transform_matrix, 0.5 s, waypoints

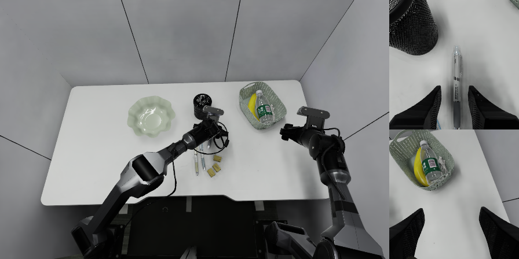R 321 -383 225, 56 -14 -82, -24 -97 0, 73. L 417 -102 46, 39 -12 -91, -29 -96 0, 34. Camera 17 -36 899, 43 1 -90, -2 -100 -2
right matrix: 0.793 -0.237 0.561 0.321 -0.192 -0.971 -0.139 -0.383 0.578 0.002 -0.816 0.225; gripper: 0.073
left matrix: 0.873 -0.293 0.391 0.417 -0.267 -0.956 -0.121 -0.102 0.409 0.001 -0.913 0.046; gripper: 0.034

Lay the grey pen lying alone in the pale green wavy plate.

right matrix: 0.799 -0.238 0.552 0.320 -0.197 -0.971 -0.133 -0.381 0.567 -0.002 -0.823 0.220
left matrix: 0.870 -0.293 0.396 0.420 -0.264 -0.956 -0.128 -0.107 0.416 0.007 -0.909 0.031; gripper: 0.033
